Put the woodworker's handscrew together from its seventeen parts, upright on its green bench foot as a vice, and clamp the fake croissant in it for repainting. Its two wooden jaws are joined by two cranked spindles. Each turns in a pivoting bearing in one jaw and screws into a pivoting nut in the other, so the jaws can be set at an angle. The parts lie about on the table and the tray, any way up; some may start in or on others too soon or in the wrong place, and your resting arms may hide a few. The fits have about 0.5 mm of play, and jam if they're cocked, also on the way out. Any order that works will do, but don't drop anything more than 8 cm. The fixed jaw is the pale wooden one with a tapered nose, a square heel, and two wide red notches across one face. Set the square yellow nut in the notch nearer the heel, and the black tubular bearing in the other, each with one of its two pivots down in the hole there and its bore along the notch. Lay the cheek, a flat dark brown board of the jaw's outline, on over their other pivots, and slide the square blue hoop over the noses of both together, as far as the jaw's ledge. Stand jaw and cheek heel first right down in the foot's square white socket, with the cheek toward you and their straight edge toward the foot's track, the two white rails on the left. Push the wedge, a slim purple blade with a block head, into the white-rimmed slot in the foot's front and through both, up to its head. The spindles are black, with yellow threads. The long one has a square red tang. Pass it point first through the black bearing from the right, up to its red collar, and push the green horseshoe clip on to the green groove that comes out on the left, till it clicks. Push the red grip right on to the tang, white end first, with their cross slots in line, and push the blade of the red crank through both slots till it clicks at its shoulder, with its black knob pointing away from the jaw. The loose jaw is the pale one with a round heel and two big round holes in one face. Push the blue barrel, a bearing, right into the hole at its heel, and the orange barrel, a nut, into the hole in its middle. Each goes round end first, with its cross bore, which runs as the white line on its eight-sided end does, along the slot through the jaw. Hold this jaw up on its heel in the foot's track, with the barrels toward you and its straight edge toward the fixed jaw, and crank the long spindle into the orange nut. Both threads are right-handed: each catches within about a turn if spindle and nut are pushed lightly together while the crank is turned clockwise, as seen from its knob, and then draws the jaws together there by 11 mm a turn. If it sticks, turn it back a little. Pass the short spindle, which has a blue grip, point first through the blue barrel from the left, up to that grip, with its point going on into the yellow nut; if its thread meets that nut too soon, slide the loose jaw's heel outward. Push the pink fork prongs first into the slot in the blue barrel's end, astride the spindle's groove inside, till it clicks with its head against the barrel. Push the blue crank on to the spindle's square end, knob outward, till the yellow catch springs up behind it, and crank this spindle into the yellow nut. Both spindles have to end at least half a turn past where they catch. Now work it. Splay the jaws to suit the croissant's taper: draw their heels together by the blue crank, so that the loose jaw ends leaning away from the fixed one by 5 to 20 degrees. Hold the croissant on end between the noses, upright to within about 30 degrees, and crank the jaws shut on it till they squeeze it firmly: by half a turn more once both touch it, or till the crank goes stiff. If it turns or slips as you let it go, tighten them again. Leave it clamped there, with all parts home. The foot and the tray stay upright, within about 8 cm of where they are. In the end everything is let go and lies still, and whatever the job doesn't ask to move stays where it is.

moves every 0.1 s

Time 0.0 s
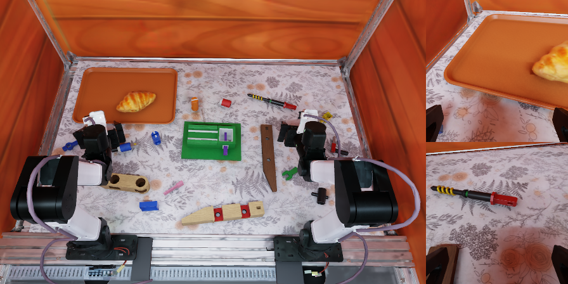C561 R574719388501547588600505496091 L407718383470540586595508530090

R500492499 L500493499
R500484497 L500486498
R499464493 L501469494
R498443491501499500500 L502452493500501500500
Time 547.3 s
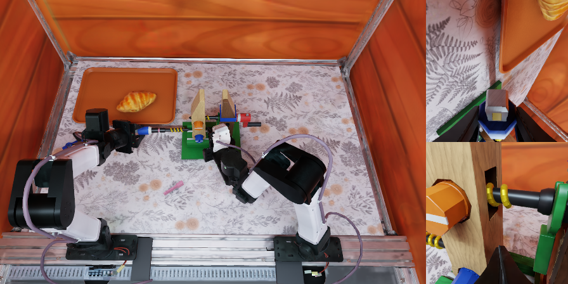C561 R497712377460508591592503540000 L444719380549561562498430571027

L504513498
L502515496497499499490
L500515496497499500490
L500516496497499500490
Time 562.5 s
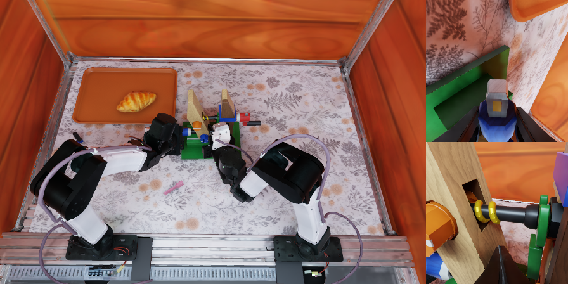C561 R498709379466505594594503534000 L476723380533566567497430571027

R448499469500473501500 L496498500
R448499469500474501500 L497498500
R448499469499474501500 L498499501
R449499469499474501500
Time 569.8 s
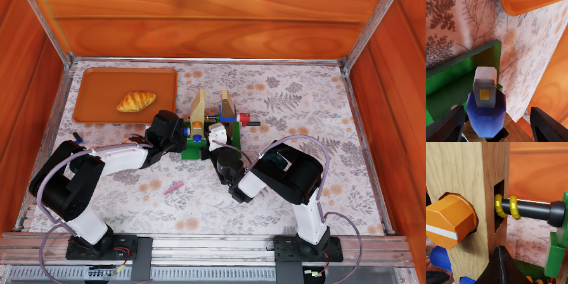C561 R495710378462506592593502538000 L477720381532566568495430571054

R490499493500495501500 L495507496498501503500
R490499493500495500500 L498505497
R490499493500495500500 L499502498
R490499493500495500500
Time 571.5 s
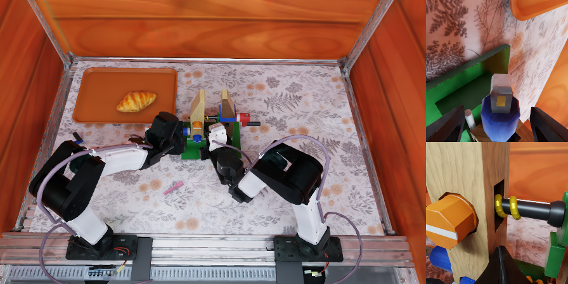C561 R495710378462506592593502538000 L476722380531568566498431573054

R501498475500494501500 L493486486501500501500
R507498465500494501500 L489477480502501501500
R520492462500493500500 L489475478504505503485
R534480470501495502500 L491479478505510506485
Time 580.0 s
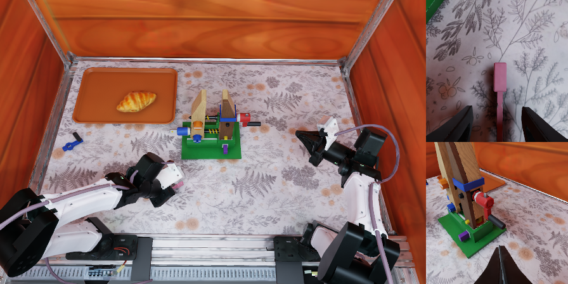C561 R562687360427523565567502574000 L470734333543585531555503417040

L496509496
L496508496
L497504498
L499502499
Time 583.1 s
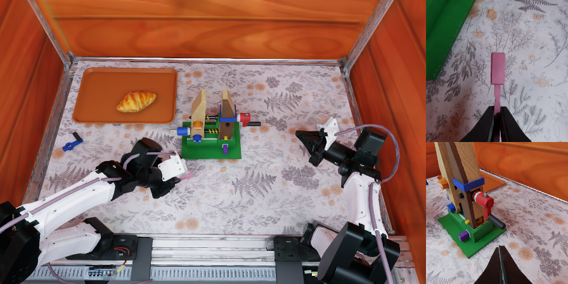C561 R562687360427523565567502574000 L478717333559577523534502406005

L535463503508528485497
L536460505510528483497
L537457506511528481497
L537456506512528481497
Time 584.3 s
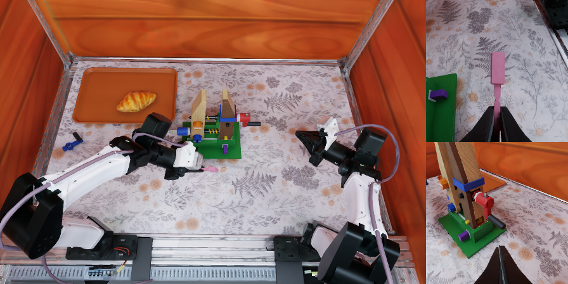C561 R562687360427523565567502575000 L495701335583556496487513402005

L507484503503504495497
L507485503503504495497
L505487503502503496497
L503493502501502497497
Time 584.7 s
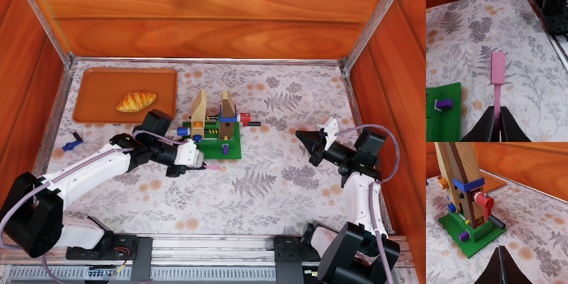C561 R562687360427523565567502575000 L497698336585553495484516403005

L501497501
hold
hold
hold
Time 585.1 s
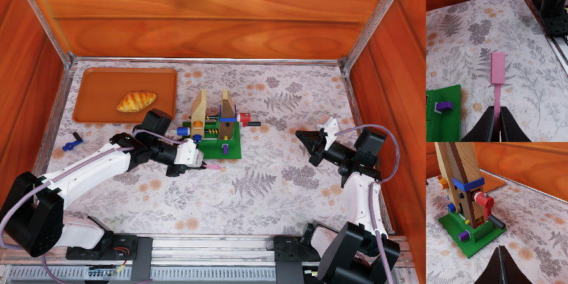C561 R562687360427523565567502575000 L497698335585552494483516403005

hold
R494499496499498498540
R488498492499496496540
R478495485499493492529
R469489480500490487500
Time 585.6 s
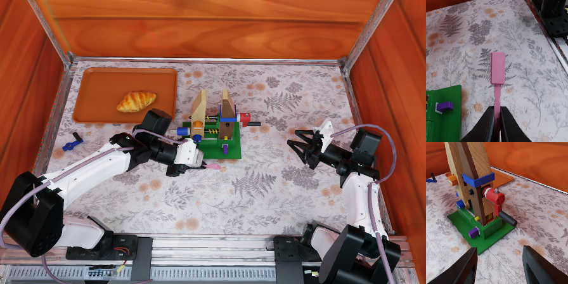C561 R557688356424527559562505578042 L497697336585552494483516403005

R473486483502492486500
R474488482502493485500
R473493480500493484500
R472493480499493484500
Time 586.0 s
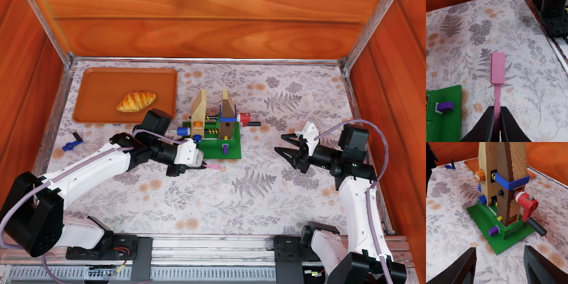C561 R546685349420535548551499586043 L497697336585552494483516403005

R472490480500493483500
R473491480500493483500
R475492481500494483500
R475491481501495483500
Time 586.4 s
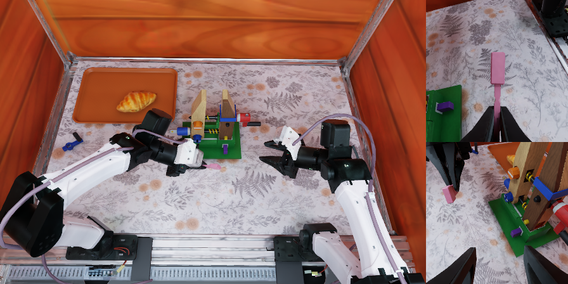C561 R534683341419547535537494593043 L497697336585552494483516403005

R475490482501495483500
R476489484501497485500
R476490486501498485500
R478493490500499486500
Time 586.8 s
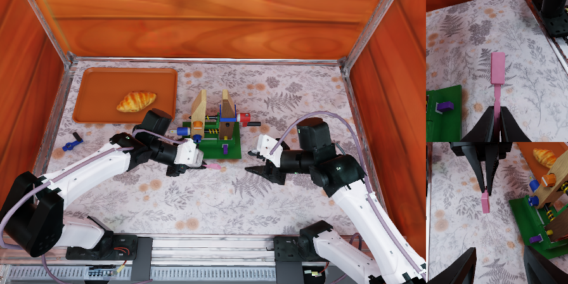C561 R523680332422558524522489597043 L497697336585552494483516403005

R480494493500500487500
R489495501501503490500
R492498505502505492500
R492497506503505495500
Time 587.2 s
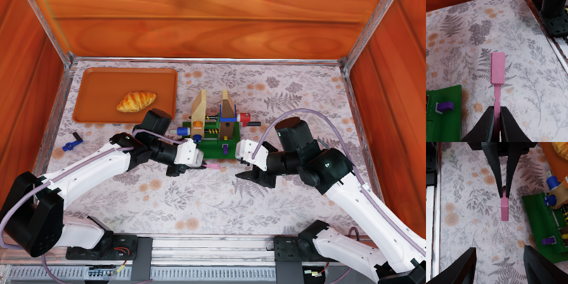C561 R518682329427566519517491598043 L497697336585552494483516403005

R490496507503504496500
R490494508504504498500
R490491510505504499500
R492488511506504500500
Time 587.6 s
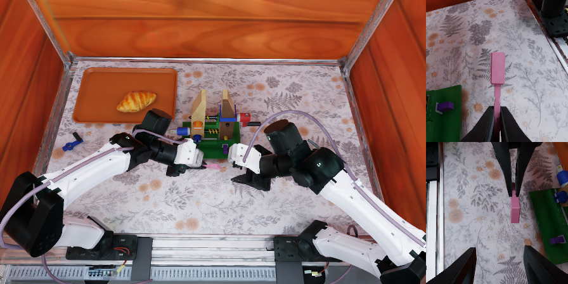C561 R515685327431570516515493599043 L497697336585552494483516403005

R491488513507504501500
R491489515507504502500
R490489515507504503500
R490489515508504503500
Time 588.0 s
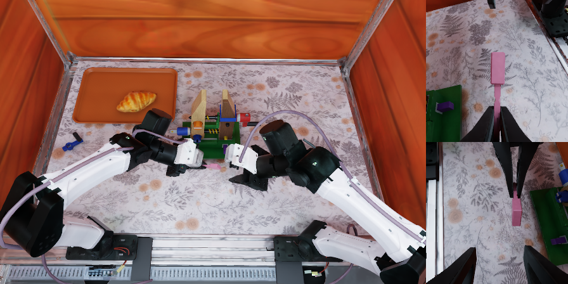C561 R514686327432572516515493599043 L497697336585552494483516403005

R492488514508504503500
R494489513507504503500
R495490513506504503500
R496490512506503502500
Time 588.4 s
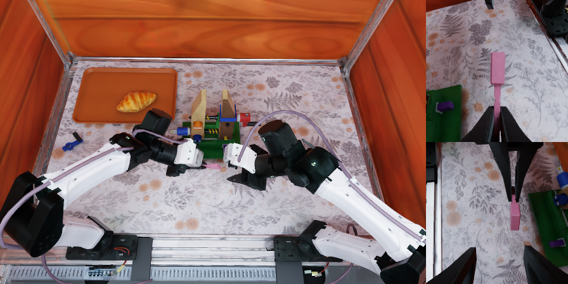C561 R513686328431571517515492598043 L497697336585552494484516403005

R496490512506503502500
R497491510505503502500
R497492507504502502500
R498493505503501502500
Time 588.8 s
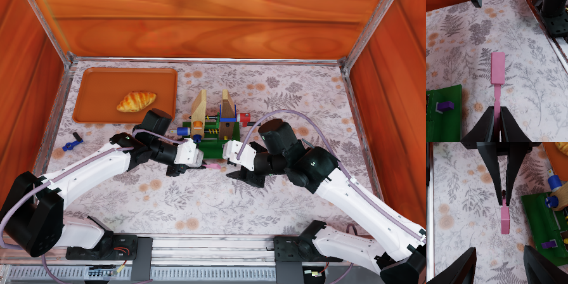C561 R512685330431569521518488598043 L497697336585552494484516403005

R498494502
R499496501
R500496500
R500497499
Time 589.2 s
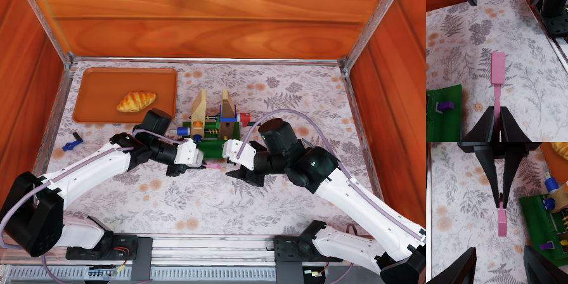C561 R512684331431569522519487597043 L497697336585552494484516403005

R500498499
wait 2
R496503501
R492506503
R487512505500500499500
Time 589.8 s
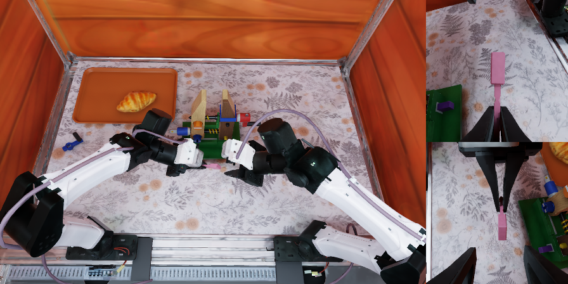C561 R510683331430568522518487597043 L497697336585552494484516403005

R485517508
R486519508498501498500
R492517507498502498500
R494517505
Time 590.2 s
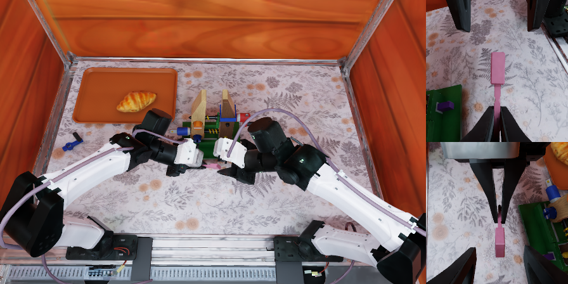C561 R506686333430568522518487597043 L497697336585552494484516403005

R494517503
R494519503
R495522502498501497500
R497521502498501497500
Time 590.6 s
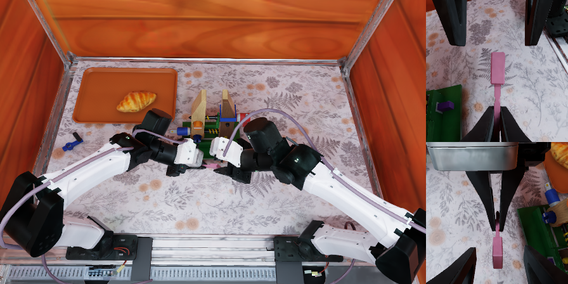C561 R504687334430567523518486597043 L497697336585552494484516403005

R498521501498501497500
R497521502498501497500
R498521501498501497500
R500520500497501497500
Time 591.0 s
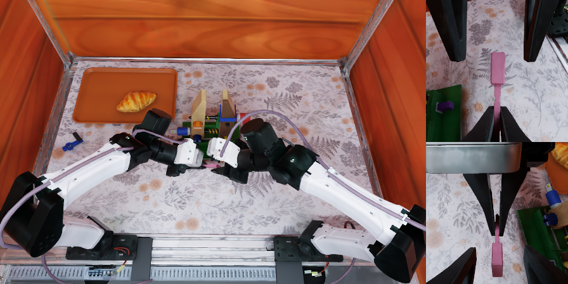C561 R502688335429567523518486597043 L497697336585552494484516403005

R502518500497501497500
R502516499497501497500
R503517499497501497500
R503517499497500497500
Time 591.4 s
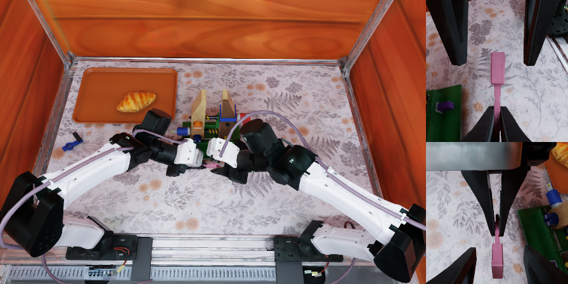C561 R502688335429567523519486597043 L497697336585552494484516403005

R503515499498500497500
R502508500
R501502501
hold
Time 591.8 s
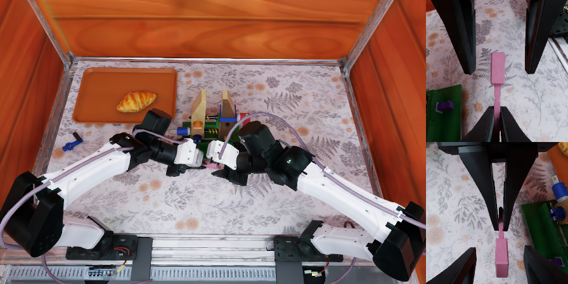C561 R502692334431569522518488598043 L497697336585552494484516403005

R500500501500500500460
R501501501500500500460
R501500500500500500479
R500501499500500500491
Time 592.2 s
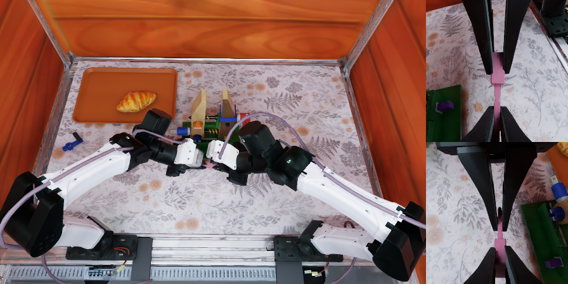C561 R502692334431569522519487597009 L497697336585552494484516403004

R500501499500499500491
R500500499500500500491
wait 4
L500500500500500500514
L500500500500500500511
L500500500500500500508
hold
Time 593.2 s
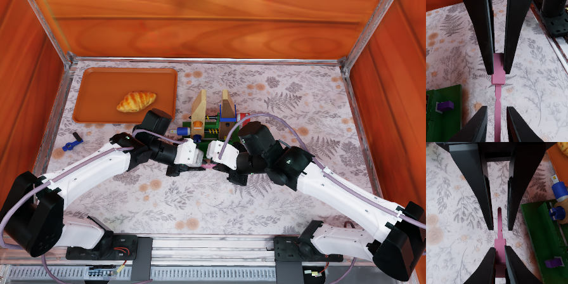C561 R503692334431569522519488597009 L497698336585552494484516403015

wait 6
R499501501501502501491 L495497500
R498503501501505502491 L490494500
R495508502503511504491 L479487501
R492508504505516507491 L469481497
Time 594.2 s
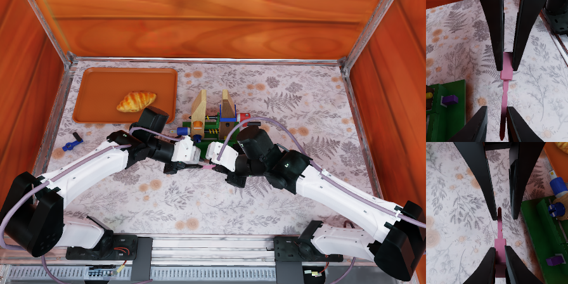C561 R502695335432569525523487596009 L495697338585553496486516402015

R491509505506520509491 L461476498499499498500
R490507510507524511491 L458475495499498497500
R492497515507521511491 L470486487496500497500
R491493517508522512491 L471492488494496495500
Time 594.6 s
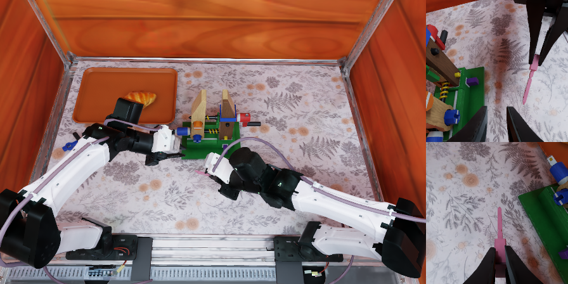C561 R500703332435567537537486592010 L482690343586551505494520402015

R491493518509524513491 L468495492494492493500
R492496514508519511491 L472497492494492493500
R493501515507521511491 L470502493493490492500
R493503517508524511491 L470504494492489491500
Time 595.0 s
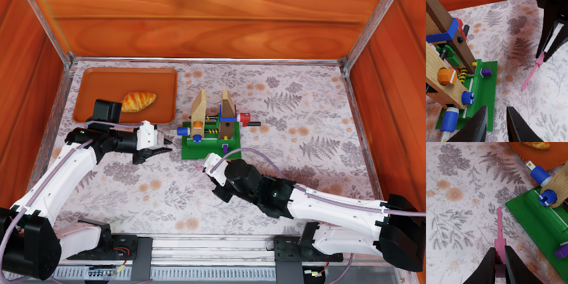C561 R498704334439558553556484581010 L471688347587546518509520403015

R493502513507520510491 L474504494493490491500
R494503513507521510491 L473501498494489490500
R495501516508524512491 L472499500495487489500
R495501513507521510491 L477499500495489490500
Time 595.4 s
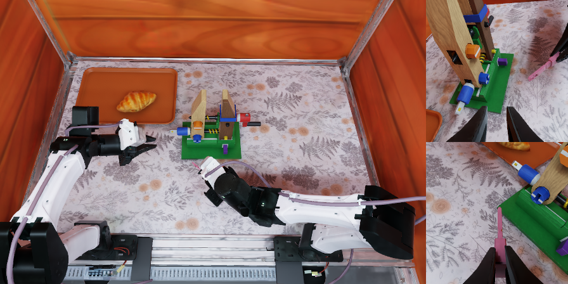C561 R495708336446552566570484570010 L460688351585541532527517405015

R496504512507522510491 L475499501496488489500
R497503513507524511491 L474497503496487488500
R498502512506520510491 L478499501496489489500
R498503511507522510491 L476498502497488488500
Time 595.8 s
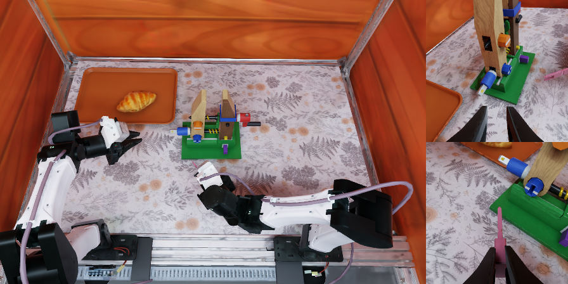C561 R494713337456547576581485556010 L450687355582536546544514411015

R496499512508524512491 L474498504497487487500
R495498510507520511491 L477499502497488488500
R493498511508522512491 L476498504498488488500
R494497511509524513491 L477497505498488488500
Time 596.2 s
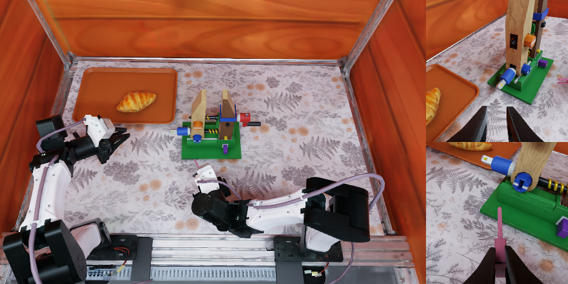C561 R493716339467541585591488540010 L440687358575530559559509420015

R494497509508520511491 L481498503498490490500
R496501508508522510491 L488499501498493491500
R498503508508525511491 L492499499499495492500
R496507510508526510491 L496501497498497493500
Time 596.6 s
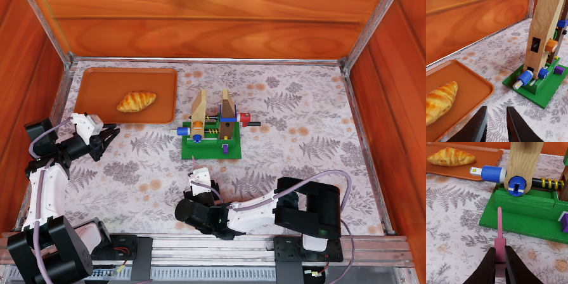C561 R488718340480533592598498522010 L433686361570526567568505427015

R502512511508525506491 L500501495499499495500
R509510514507519502491 L505502493499501495500
R512506515506514499491 L506503492499502496500
R513502515505510496491 L506504492498502496500
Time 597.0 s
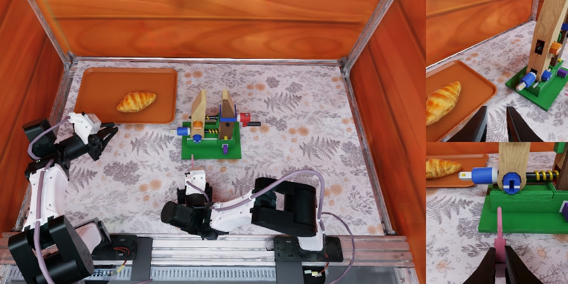C561 R487721343491529595600505508009 L432685362569525568569504428015

R510501515504508496491 L506503492498502496500
R508501514504506495491 L505503493498502497500
R507503512503505494491 L503502495
R506502513503504495491 L502501497
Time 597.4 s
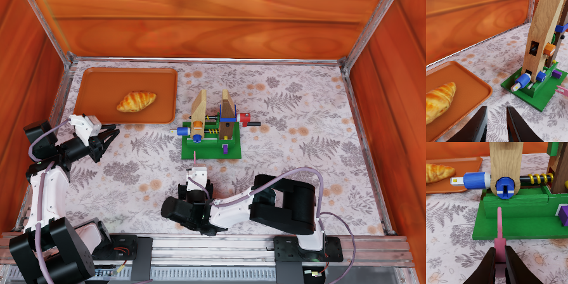C561 R488721345494528596600506504010 L434686360571523567568502427015

R505501513503503494491 L501502498
R504501511503503494491 L501503499
R503503507503502494491 L500503499
R503504505502502494491 L500503499
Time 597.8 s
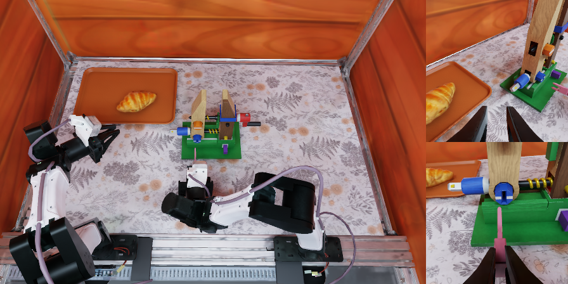C561 R488720348495527596600507503010 L434686360571523566568502426015

R504504504502502494491 L500502499
R504504504502502493491
R504504504502502493491
R504503504502502494491
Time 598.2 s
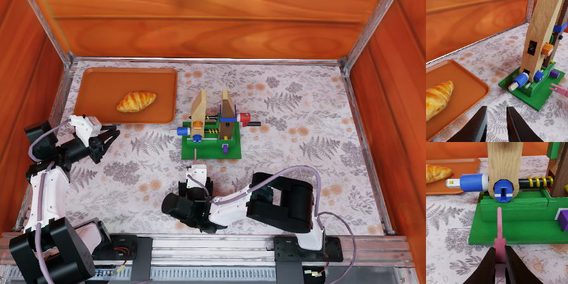C561 R488721348496527596600503503010 L434686360571524566568500427015

R503500503502502497491
R501497502
R500497501
R500498501
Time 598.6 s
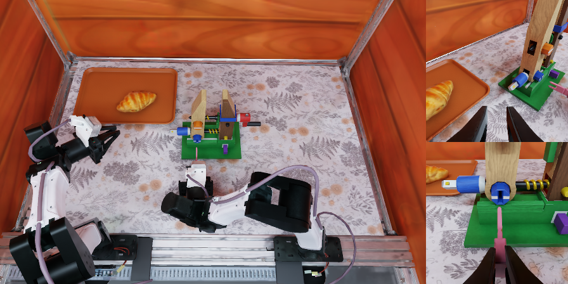C561 R489721349498526597600501502010 L434686360571524566568500427015

hold
hold
hold
R500500502501500501491
R500499505
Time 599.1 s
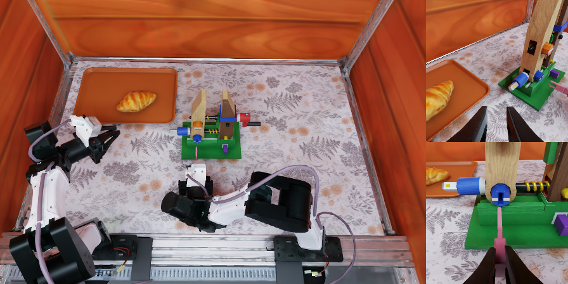C561 R489721349498525597600502502010 L434686360571524566568501426015

R501500505502500501491
R502501506502501501491
R502501506503500501491
R503503505
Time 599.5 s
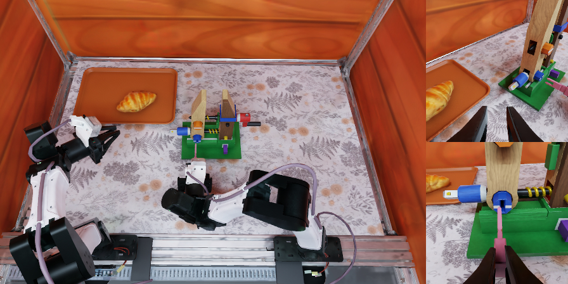C561 R488719351498523597600504501010 L434686360571524566568501426015

R504503502
R504504500
R505505498
R505506498
